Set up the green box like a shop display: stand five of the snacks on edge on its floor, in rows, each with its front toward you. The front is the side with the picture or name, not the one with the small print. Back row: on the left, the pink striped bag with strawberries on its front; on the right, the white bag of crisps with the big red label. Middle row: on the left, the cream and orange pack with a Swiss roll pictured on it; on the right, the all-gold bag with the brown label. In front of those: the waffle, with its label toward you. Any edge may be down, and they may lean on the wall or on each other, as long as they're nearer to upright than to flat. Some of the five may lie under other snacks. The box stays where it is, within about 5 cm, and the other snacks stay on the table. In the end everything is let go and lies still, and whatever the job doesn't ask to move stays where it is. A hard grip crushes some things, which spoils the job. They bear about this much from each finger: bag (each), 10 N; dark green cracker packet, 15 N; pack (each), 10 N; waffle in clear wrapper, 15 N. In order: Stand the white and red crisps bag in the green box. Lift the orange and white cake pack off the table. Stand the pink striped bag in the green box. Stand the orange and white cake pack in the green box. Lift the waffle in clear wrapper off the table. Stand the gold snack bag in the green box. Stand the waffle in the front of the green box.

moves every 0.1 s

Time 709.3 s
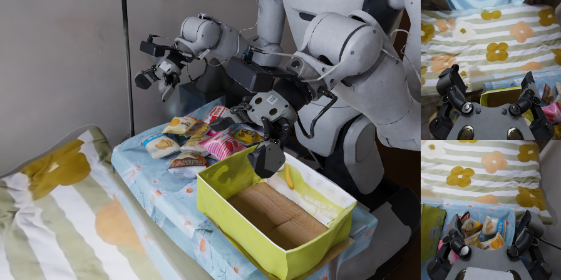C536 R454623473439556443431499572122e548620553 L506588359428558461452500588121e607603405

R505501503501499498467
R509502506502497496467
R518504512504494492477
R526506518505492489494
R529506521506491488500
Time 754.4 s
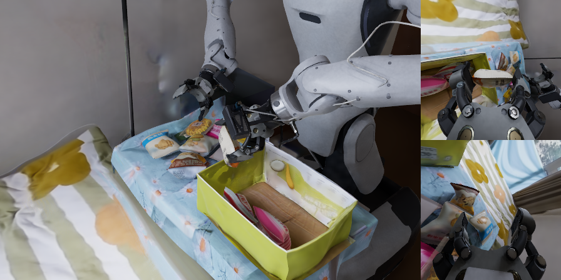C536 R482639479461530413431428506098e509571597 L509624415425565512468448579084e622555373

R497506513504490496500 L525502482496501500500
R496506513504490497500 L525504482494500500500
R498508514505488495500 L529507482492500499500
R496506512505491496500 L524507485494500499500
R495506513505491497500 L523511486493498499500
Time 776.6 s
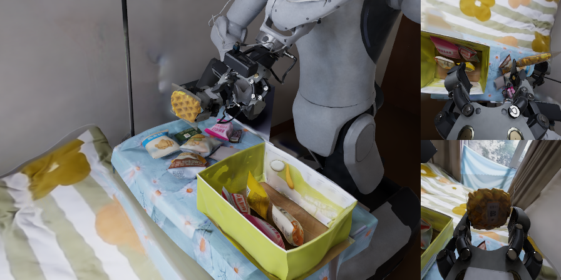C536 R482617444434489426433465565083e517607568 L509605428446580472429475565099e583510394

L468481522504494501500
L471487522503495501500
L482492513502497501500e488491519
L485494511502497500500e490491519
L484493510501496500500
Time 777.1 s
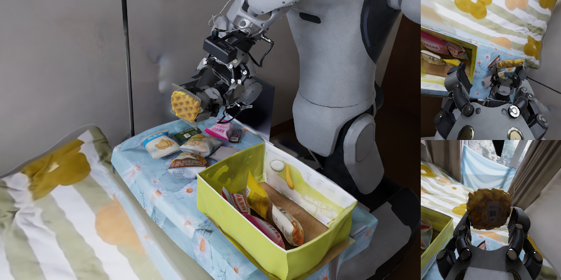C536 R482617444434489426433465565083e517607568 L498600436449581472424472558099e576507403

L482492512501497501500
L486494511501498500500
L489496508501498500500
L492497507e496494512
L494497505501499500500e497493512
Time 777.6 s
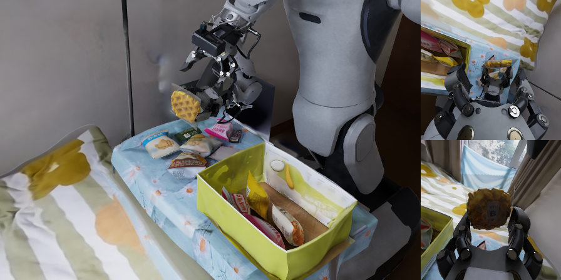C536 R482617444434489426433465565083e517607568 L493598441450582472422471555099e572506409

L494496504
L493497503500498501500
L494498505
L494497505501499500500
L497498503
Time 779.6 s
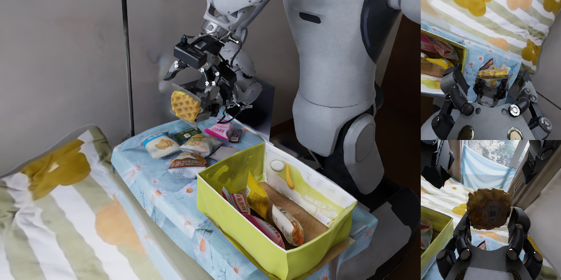C536 R482617444434489426433465565083e517607568 L484605439454584470418474551111e565508417

L497507497500499498500
L497505498e497499508
L498502499e499497507
hold
hold
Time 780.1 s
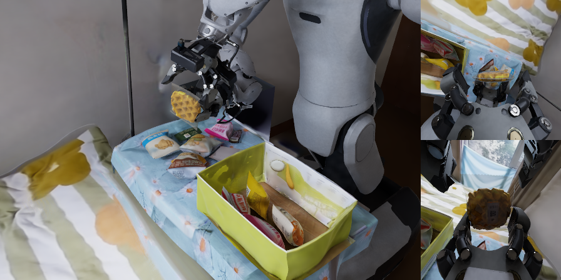C536 R482617444434489426433465565083e517607568 L483607439456585470417475550111e564509419

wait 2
L500500500500500500495
L500500500500500500495
L500500500500500500495
L500500500500500500495
L500500500500500500495
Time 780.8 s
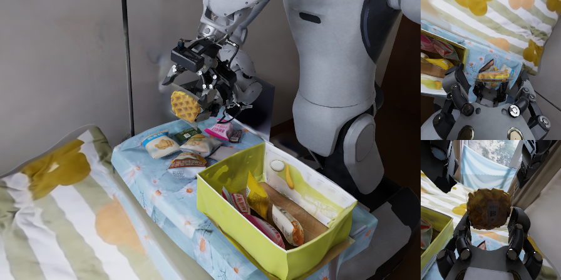C536 R482617444434489426433465565083e517607568 L483607438456585470417475550104e564509419

L500500500500500500495
L500500500500500500495
L500500500500500500495
L500500500500500500495
L500500500500500500495
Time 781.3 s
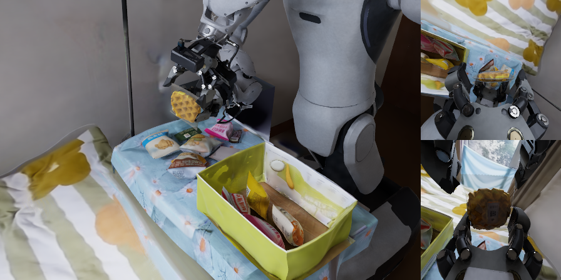C536 R482617444434489426433465565083e517607568 L483607438456585470417475550097e564509419

L500500500500500500495
L500500500500500500495
L500500500500500500495
L500500500500500500508
hold
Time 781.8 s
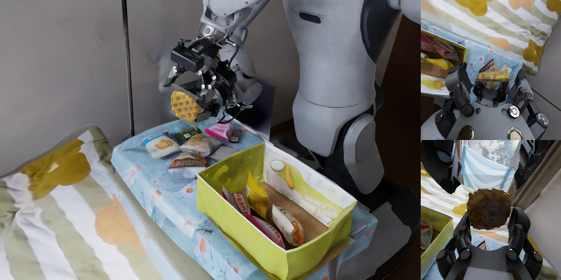C536 R482617444434489426433465565083e517607568 L483607438456585470417475550096e564509419

hold
hold
hold
R500500501500500500521
R501500501500500500521 L499500499
R502500503500500500515 L497498497
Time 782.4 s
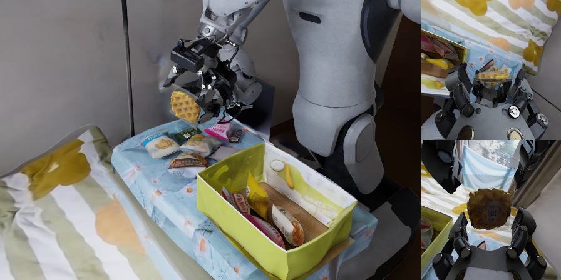C536 R482617444434489426433465565100e517607568 L483607438456585470417475550096e564509419

R504500505e520507507 L496497495
R509502511e527507513 L499496489499501499500
R513505517 L502495483e507491498
R515506520 L515499481497500499500e510487497
R513504521e522497520 L528504482495501498500
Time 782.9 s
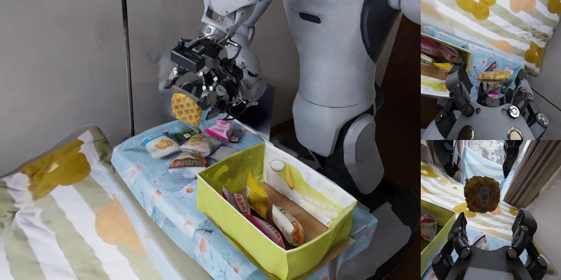C536 R487617449434488426433465566103e524608574 L484605433457584469418477551096e567506418

R512505520e526499520 L532508485496502497500
R509506521 L531508485497502497500
R508506521 L533508485496502497500
R507506522e518493519 L535509486496502497500
R505504515e522497513 L524506490497501498500
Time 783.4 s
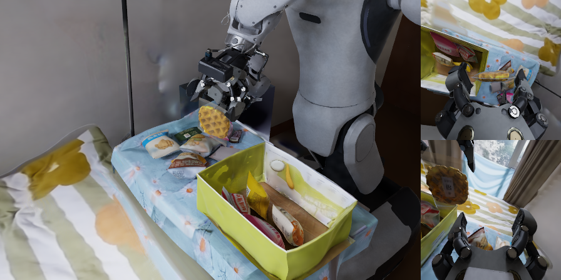C536 R491619459434488426433465565103e533606583 L500610426460585465418485556096e572502414

R503505513 L523506490497501498500
R502503513 L528507488497501498500
R502504515 L535510486496502497500
R502503511e517497508 L524506490497501498500
R501502507e521500505 L523509491498502498500
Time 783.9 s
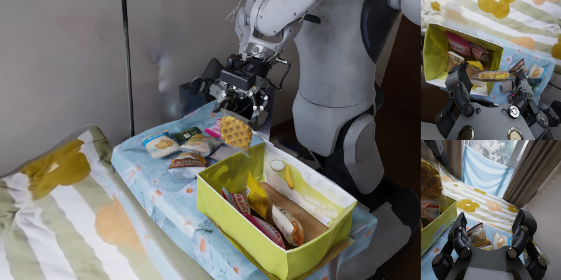C536 R493621465434489426433465565103e539603588 L514614421462584461419491558096e576500411

R500501507 L527512489497503498500
R501501506 L534516487496503497500
R501501503 L522511492498502498500
Re512501501 L520515493499503498500
Re514502500 L523520492498505498500
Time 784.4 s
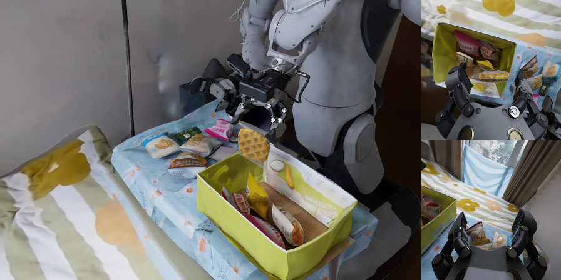C536 R493621467434489426433465565103e544603589 L525620416462583459423495563096e577501408

L531527490497505497500
L521518494498503498500
L521519494499504498500
L522522493498505498500
Re509501499 L530527491498505496500
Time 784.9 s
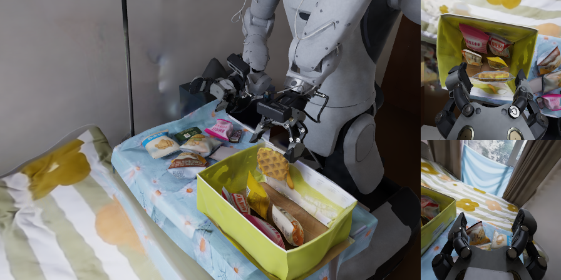C536 R493621467434489426433465565103e546604589 L536631412461583459428500569096e574507406

Re511501499 L521519495498504498500
L517518495498503498500
L513519495499503499500
L512519494499502498500e495518492
L509515495499502499500
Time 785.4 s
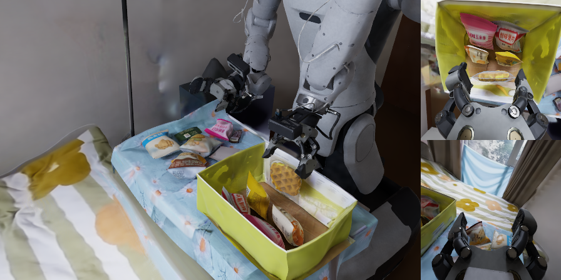C536 R493621467434489426433465566103e548604589 L543639410461583459431503573096e570514404

L507512497
L507509497500501499500
L503508497
Re507500500 L500507498
Re507501500 L500508498
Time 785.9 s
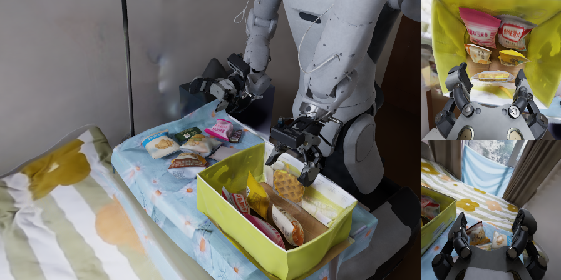C536 R493621467434489426433465565103e549604589 L545644408461583460432504574096e569518403

L500508498
L500508498
L500504499
hold
hold
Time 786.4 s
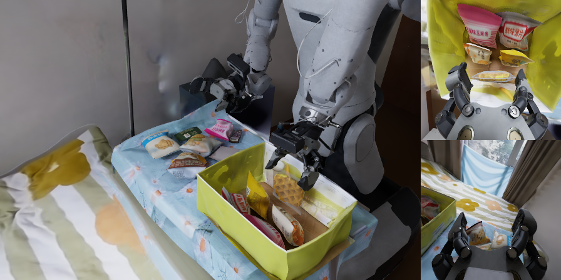C536 R493621467434489426433465565103e550604588 L545646408461583460433504574096e568521402

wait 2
L498505499
L497509498
L497511497
L497511497
L497510498
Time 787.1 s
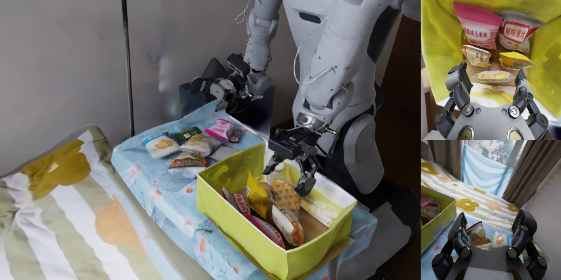C536 R493621467434489426433465565103e550604588 L543650406461583460433504574096e567524402

L498509498
L498508498
L499506499
L499505500
L498506499
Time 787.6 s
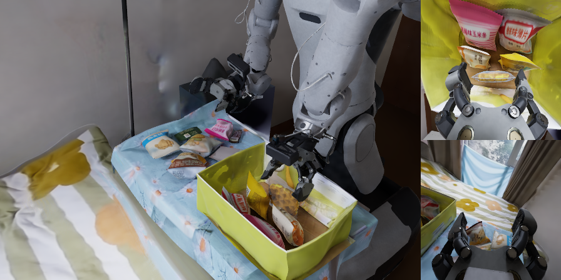C536 R493621467434489426433465565103e550604588 L542653406461583460433504574096e566527402

L499505499
L500503500
hold
hold
hold
L499500500499502500500
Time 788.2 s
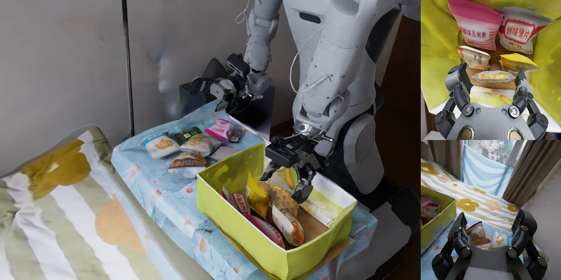C536 R493621467434489426433465565103e550604588 L542654405461583460433504574096e565528402

L498500500499504501500
L498500499499504501500
L499501499499504501500
hold
hold
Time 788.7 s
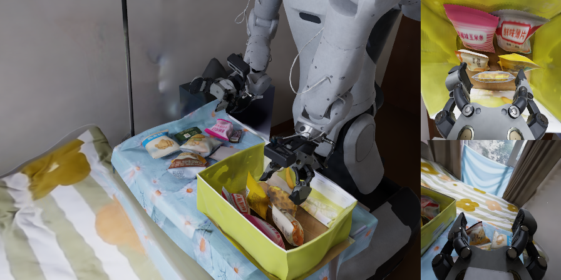C536 R493621467434489426433465565103e550604588 L541654405457581461437504578096e565528403

hold
hold
L501499500500500500514
L501499501500500500514
L503495502500500500510
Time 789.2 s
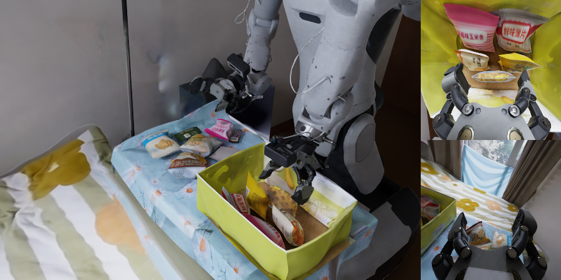C536 R493621467434489426433465565103e550604588 L542654405457581461437504578108e565527403

L504492504
L507482508
L510473511501500499500
L508465511503500496500
L504460510504500494500
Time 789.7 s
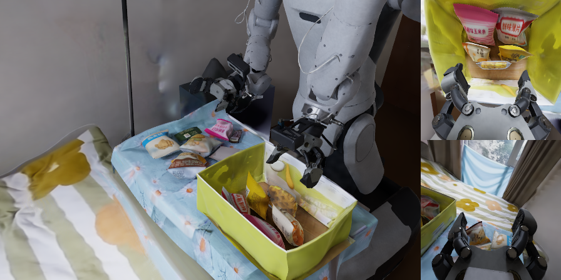C536 R493621467434489426433465565103e550604588 L546645409460584463437505578109e568518403

L497466506504500496500
L495475503503500498500e523473496
L497487501e514489495
L498495501
hold
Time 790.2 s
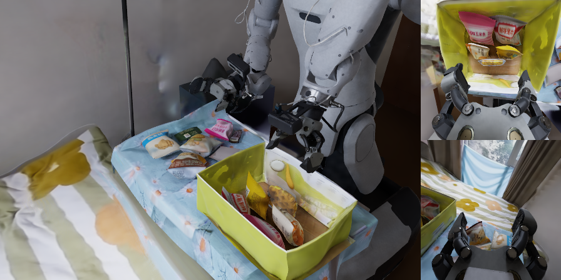C536 R493621467434489426433465565103e550604588 L545635411464587466437505578109e576506403

hold
hold
hold
hold
hold
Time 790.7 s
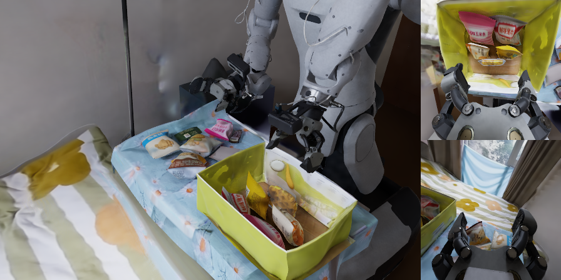C536 R493621467434489426433465565103e550604588 L545635411464587466437505578109e577506403

hold
hold
hold
hold
hold
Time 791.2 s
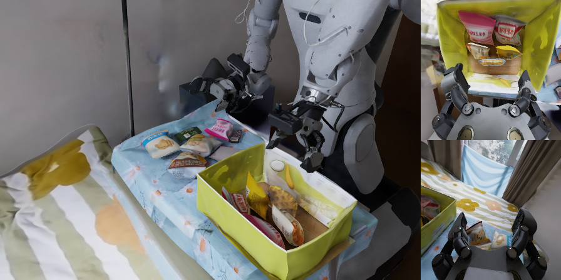C536 R493621467434489426433465565103e550604588 L545635411464587466437505578109e577506403

done
